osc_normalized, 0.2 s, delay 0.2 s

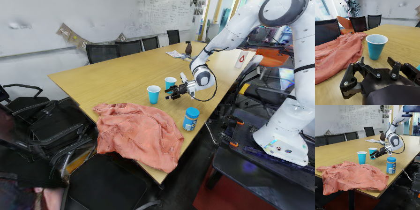R 646 52 78, 73 57 -37, 61 -80 -3, 88. Camera 257 697 565, 45 -65 -61, -80 -60 4

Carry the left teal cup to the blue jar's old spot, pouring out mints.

[0.001, 0.003, 0.004, 0.002, 0.000, -0.004, -1.00]
